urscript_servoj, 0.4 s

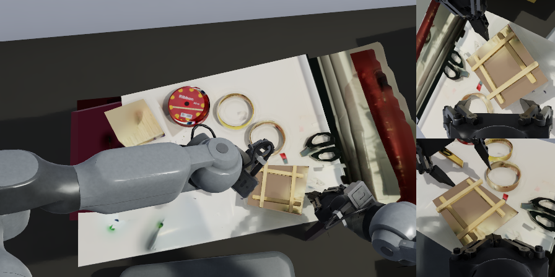R joints -16 13 -72 112 67 -11 14, 353 -250 44, 44 30 -85, 58 -81 1, 0. L joints -2 -76 76 -83 11 22 34, 428 -148 65, 21 -44 -87, -58 66 -48, 89. Camera 114 6 1124, 35 -4 -94, -10 -99 0
servoj([-0.2788, 0.2281, -1.2600, 1.9500, 1.1722, -0.1973, 0.2517]) # right
rq_move(255) # right
servoj([-0.0430, -1.3204, 1.3284, -1.4571, 0.1998, 0.3764, 0.5959]) # left
rq_move(0) # left

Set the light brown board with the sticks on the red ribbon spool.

servoj([-0.2692, 0.2408, -1.2512, 1.9492, 1.1802, -0.2018, 0.2479]) # right
servoj([-0.0453, -1.3141, 1.3229, -1.4559, 0.1965, 0.3566, 0.5928]) # left
